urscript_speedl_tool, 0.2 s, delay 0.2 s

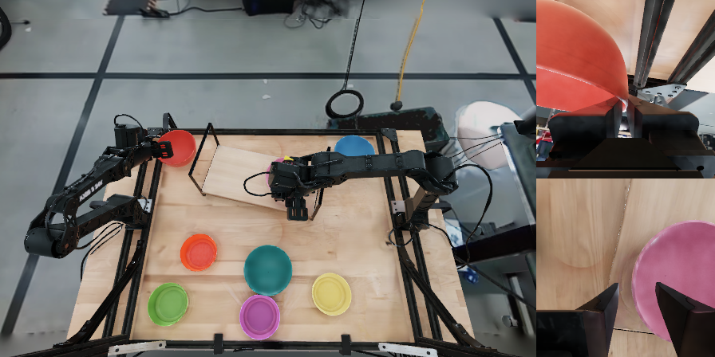R 60 787 307, -27 95 15, 1 -15 99, 35. L -409 850 516, 11 70 71, -99 16 0, 4. Camera 932, 0 91 42, 100 0 0

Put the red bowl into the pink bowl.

speedl(in_tool([0.003, 0.013, -0.005, 0.06, 0.02, -0.08]), a=5) # right
rq_move(140) # right
speedl(in_tool([0.001, -0.003, 0.003, 0.00, 0.00, 0.00]), a=5) # left
rq_move(255) # left
